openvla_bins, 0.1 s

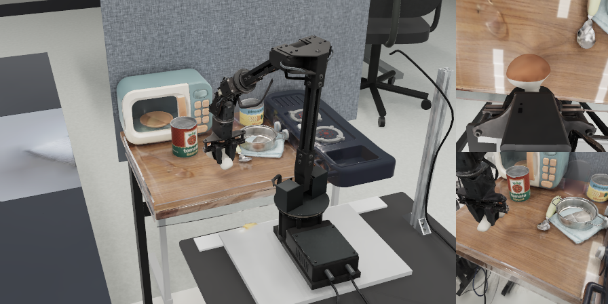R -10 11 1292, -2 84 54, 90 -23 38, 18. Camera 729, -1 -87 -50

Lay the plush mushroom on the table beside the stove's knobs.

142 124 134 129 131 130 0
